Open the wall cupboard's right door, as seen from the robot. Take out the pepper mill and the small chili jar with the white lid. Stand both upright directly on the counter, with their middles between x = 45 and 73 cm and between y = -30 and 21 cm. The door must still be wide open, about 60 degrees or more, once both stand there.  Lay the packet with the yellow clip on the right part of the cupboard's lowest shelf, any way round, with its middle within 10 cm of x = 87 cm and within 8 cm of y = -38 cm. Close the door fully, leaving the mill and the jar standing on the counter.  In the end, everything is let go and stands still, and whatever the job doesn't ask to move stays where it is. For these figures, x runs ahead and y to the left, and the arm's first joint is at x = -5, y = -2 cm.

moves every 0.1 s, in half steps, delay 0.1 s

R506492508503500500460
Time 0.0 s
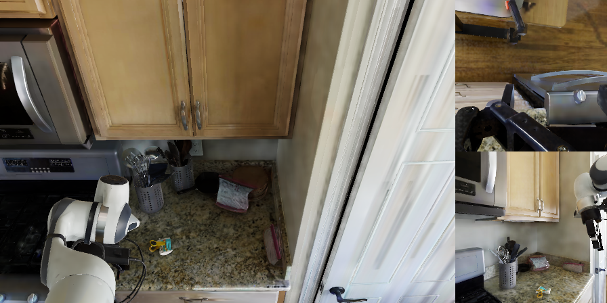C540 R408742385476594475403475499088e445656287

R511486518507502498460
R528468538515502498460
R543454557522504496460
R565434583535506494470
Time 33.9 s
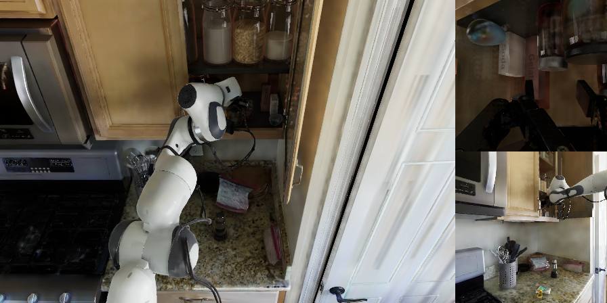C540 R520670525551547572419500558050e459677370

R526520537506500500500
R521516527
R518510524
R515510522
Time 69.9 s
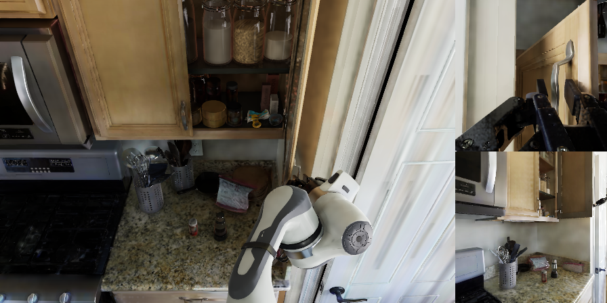C540 R554675427488542590401499487026e481668283

R514490515503506500500
R512490513503506500500
R512490513503506500500
R511492512
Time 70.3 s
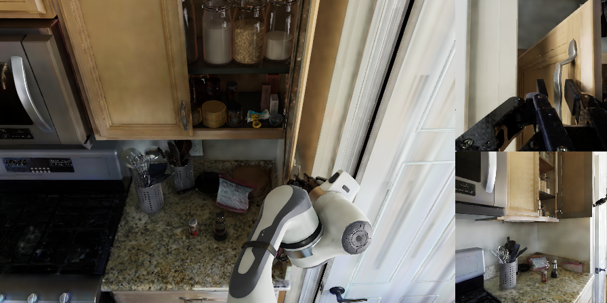C540 R555675427489542590401499488026e481668283

R508496509
R503498505
hold
hold
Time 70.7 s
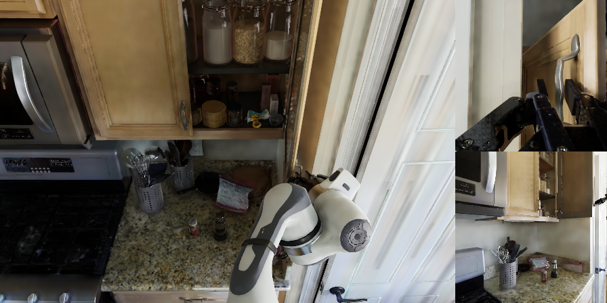C540 R556674429491541591401500490026e482668284

hold
hold
hold
R500500497499500499474
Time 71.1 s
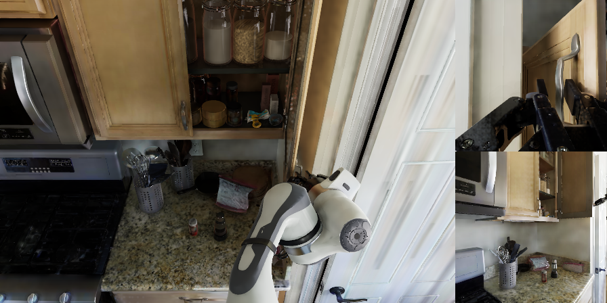C540 R556674429491541591400499490026e482668284

R500500497499500499474
R500500497499500499477
R499502499499500499487
R499502499499500499491
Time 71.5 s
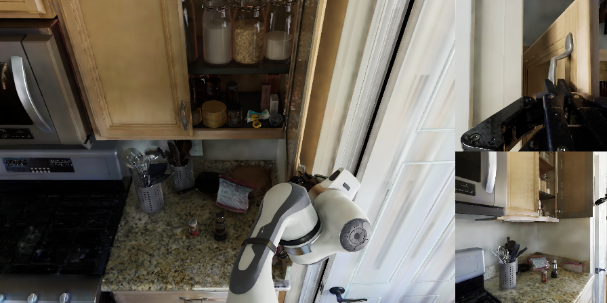C540 R556674429491541591400499490009e481668284

R499502499499500499491
R499502499499500499491
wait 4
R484506497
R471512496
R439514499500504500491
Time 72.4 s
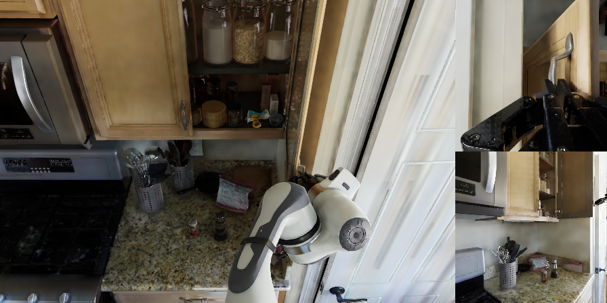C540 R556674429491541591400499491009e481667284

R409516502501506501491
R379516510501506501491
R361516518501506501491
R353514527501504501491
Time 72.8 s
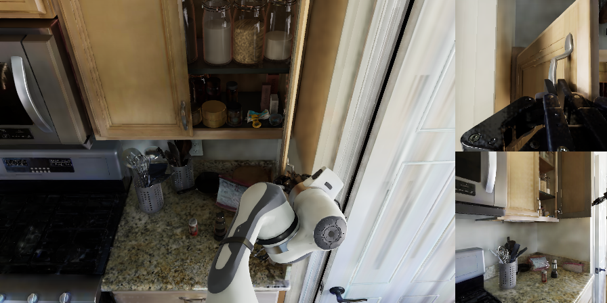C540 R546674430496542591400500496009e474665281

R350512535501504501491
R354510546503504503490
R360508552
R369506560504504501490
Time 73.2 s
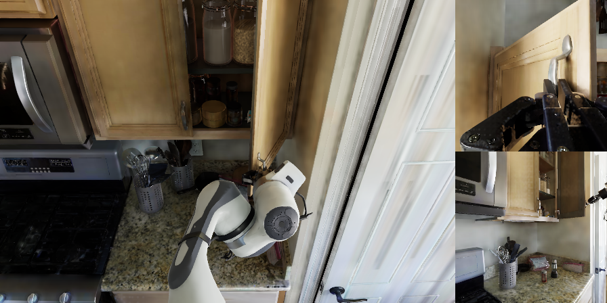C540 R529674435499543590400500499010e466663279

R379504563
R389502570
R395500575
R403498582501502501490
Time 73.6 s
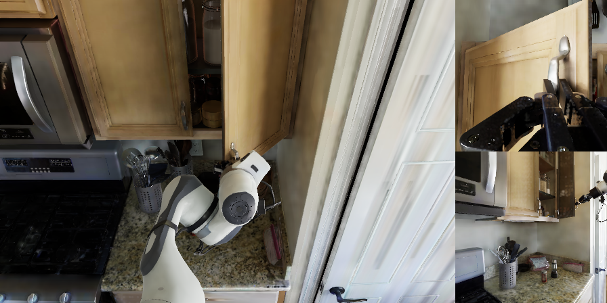C540 R508674447501542591400500501011e461660283

R406496587
R410494597502502504490
R412492604
R417492614502500504490
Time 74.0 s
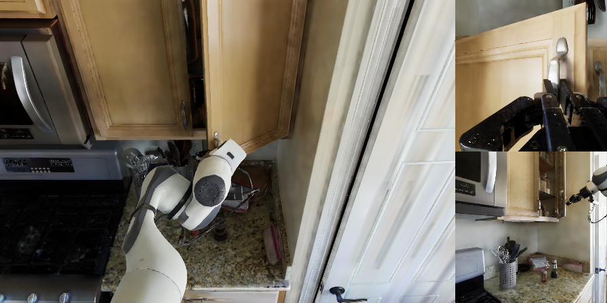C540 R495674459503542591400501503012e457656293

R422490620
R429488627503500503490
R436488631
R448488628501502501490
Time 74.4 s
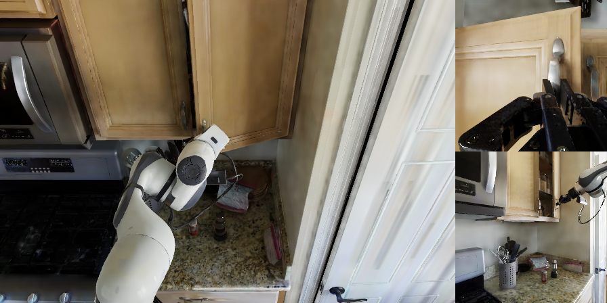C540 R485674475504542591400500504013e453653307

R457488623
R470490605
R479492589
R487494566
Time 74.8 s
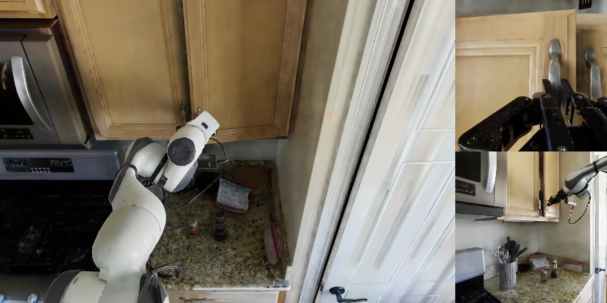C540 R479674492505542590400500506014e449653323

R491496549
R495496533
R497498521
R498498514500498500490
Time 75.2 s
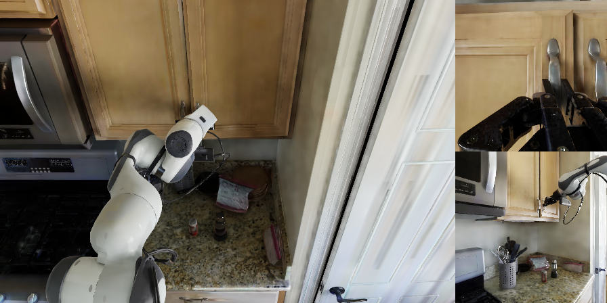C540 R478674499506541591400499507014e446654331

R499498510
R499498507
R499498507
R499498504
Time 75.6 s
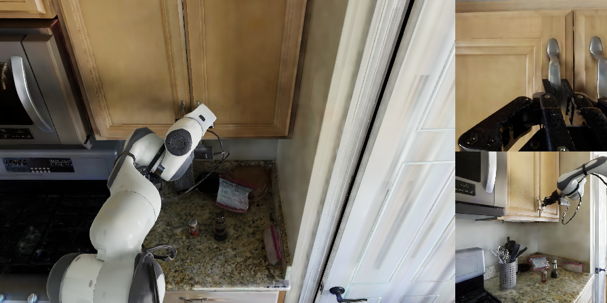C540 R477674501506541591400499507014e445655333

hold
hold
hold
hold
R500498500500496500522
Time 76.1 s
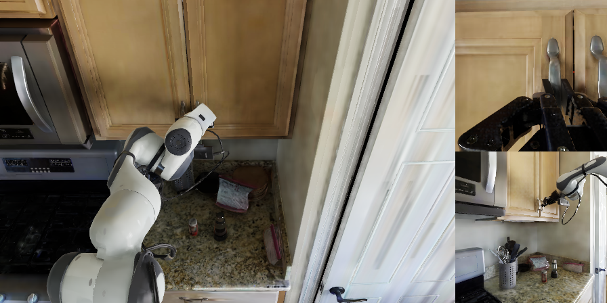C540 R477674502506541591400499507014e445655334

R500498500500496500522
R500498500499496499522
R499492499500496500513
R496486496
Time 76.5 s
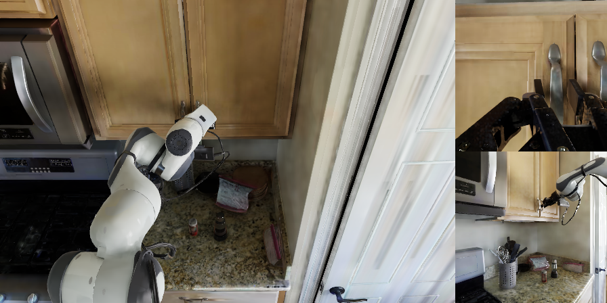C540 R478676502506542591400499507034e445655335

R496484496
R497488495
R497492495
R498498493
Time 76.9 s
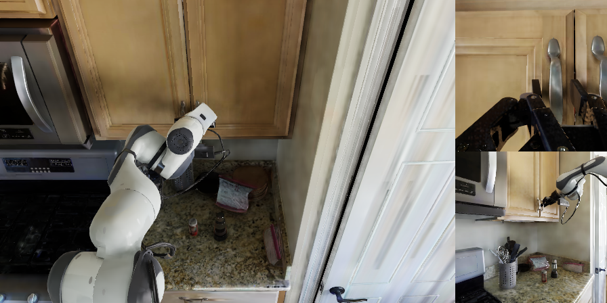C540 R477674502505541591400499506036e445655335

R498500493
R498502496
R498502496
R498502485
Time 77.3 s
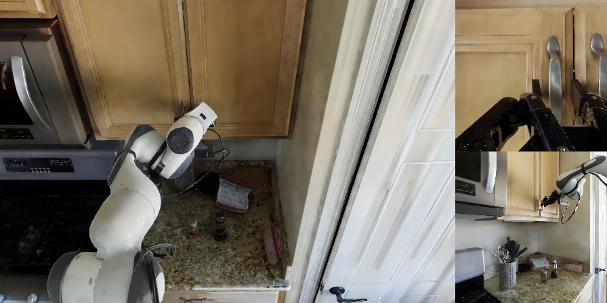C540 R477674502505541591400499506036e445655334

R497500470
R494490449
R495482431
R493474418
R491468411
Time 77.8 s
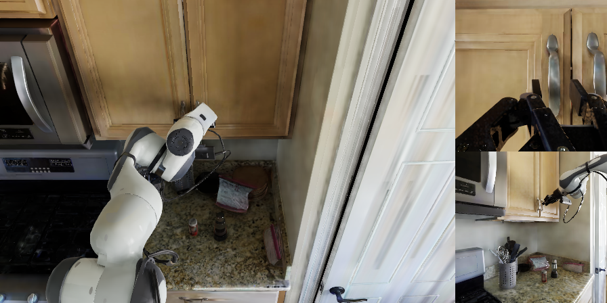C540 R477672498504541591400500505036e447654330

R491472420
R492480431
R494490449
R497496465
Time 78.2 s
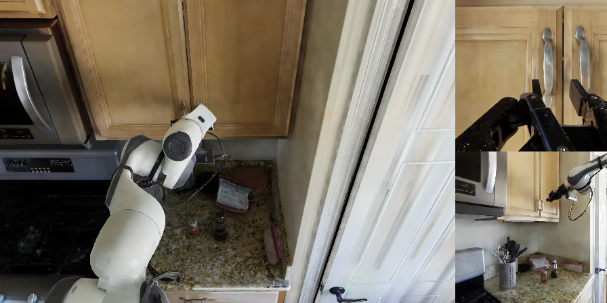C540 R477666487503541591400499504036e450652318

R499502480
R499506489
R500508494
R501508496
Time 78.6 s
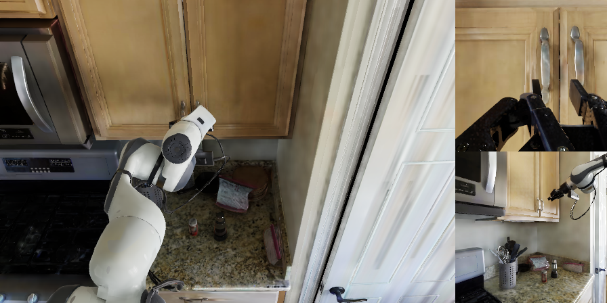C540 R476665484503541591400499503036e451652314

R503506497
R504504496
R503504497
hold
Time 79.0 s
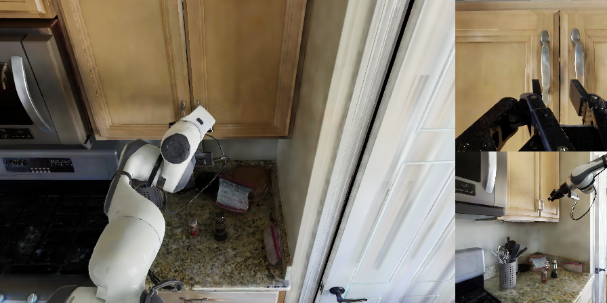C540 R476665484504542591400499504036e450652314

hold
hold
hold
hold
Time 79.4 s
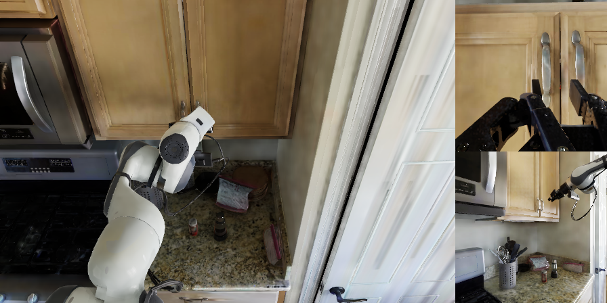C540 R476666483504542591400499505036e450652314

hold
hold
hold
hold
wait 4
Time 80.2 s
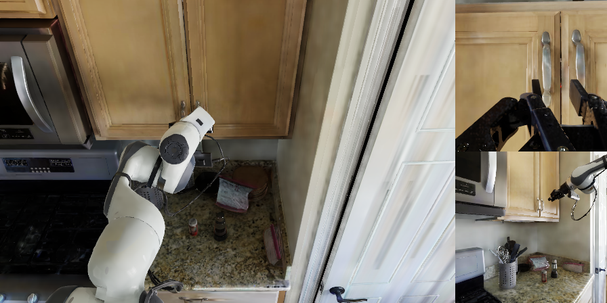C540 R476666483505542591400499506036e450652314

hold
hold
hold
hold
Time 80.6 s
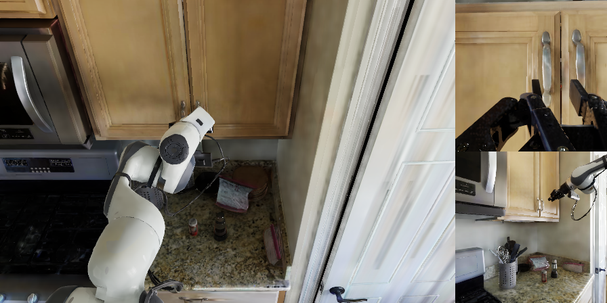C540 R476666483505541591400499506036e450652314

done
